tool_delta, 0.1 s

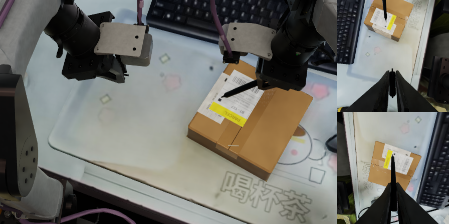R 151 734 395, -22 98 -1, 22 6 97, 9. L -81 727 406, 46 88 -8, -14 -2 -99, 13. Camera 881, 0 91 42, 100 0 0

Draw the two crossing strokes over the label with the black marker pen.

R516482490494504499491 L500500500500500500487
